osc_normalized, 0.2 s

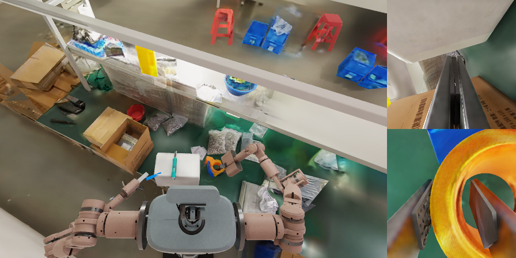R 408 -190 87, -16 54 -83, 96 27 -1, 31. L 376 296 105, 78 -60 -18, 1 30 -95, 0. Camera -127 14 1442, 55 -2 -84, 1 -100 3

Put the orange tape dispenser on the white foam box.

[0.005, -0.005, 0.362, 0.027, -0.010, -0.124, 1.00, 0.000, 0.000, 0.000, 0.000, 0.000, 0.000, 1.00]
